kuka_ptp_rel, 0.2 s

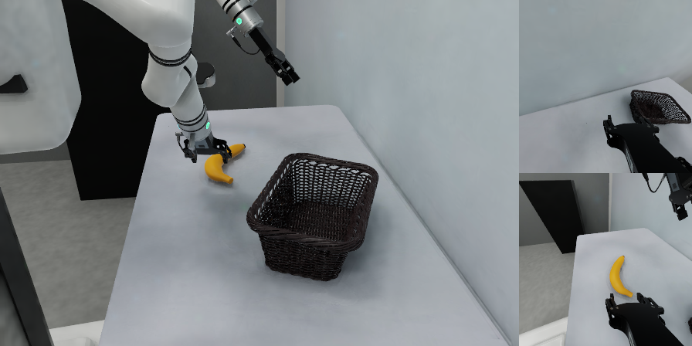R joints 86 104 1 78 26 -14 -113, 296 138 89, 17 62 -77, 97 -26 1, 62. L joints -49 -54 156 72 28 25 -134, 500 244 222, 52 -45 -72, -45 -87 21, 62. Camera 257 -764 539, 14 86 -48, 98 -17 -2

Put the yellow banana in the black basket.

R: PTP_REL {A1 1.99, A2 1.25, A3 -1.23, A4 -2.20, A5 2.07, A6 1.69, A7 0.41}
L: PTP_REL {A1 -2.01, A2 -0.47, A3 1.35, A4 -1.88, A5 0.08, A6 2.00, A7 -1.50}
